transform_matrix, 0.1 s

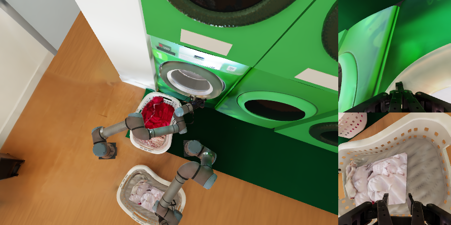R -537 -98 338, 24 24 -94, -65 -68 -34, 42. L 426 -542 431, 44 -85 -28, 83 51 -23, 0. Camera -100 -190 2087, 24 -1 -97, -3 -100 0
right matrix: 0.723 -0.646 0.243 -0.537 -0.691 -0.681 0.243 -0.098 0.009 -0.344 -0.939 0.338; gripper: 0.042
left matrix: -0.337 0.832 0.441 0.426 0.134 0.506 -0.852 -0.542 -0.932 -0.228 -0.282 0.431; gripper: 0.000

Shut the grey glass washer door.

right matrix: 0.728 -0.646 0.232 -0.538 -0.686 -0.687 0.239 -0.100 0.005 -0.333 -0.943 0.356; gripper: 0.041
left matrix: -0.338 0.831 0.442 0.427 0.135 0.507 -0.851 -0.541 -0.932 -0.228 -0.283 0.430
